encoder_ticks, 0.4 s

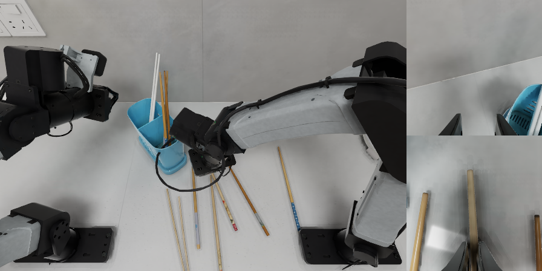R joints 61 108 61 -30 11 41, 204 -7 14, 27 10 -96, 32 -95 -1, 10. L joints -16 52 35 -19 -1 0, 297 230 186, 79 -20 -58, -26 -97 -1, 28. Camera -81 1 572, 56 1 -83, 1 -100 -1
2742,3274,2739,1703,2174,2520,10,1871,2644,2447,1837,2042,2047,28

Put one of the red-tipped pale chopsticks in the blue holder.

2743,3256,2750,1654,2182,2519,0,1871,2644,2447,1837,2042,2047,28
